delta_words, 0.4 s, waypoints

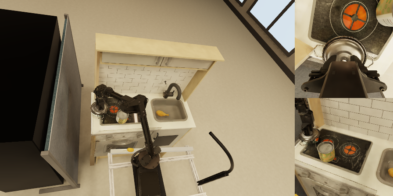R -58 847 541, 0 100 0, 50 0 -86, 31. Camera 968, 20 78 60, 97 -25 0

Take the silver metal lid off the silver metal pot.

R down 1 tipaway 0 close 31
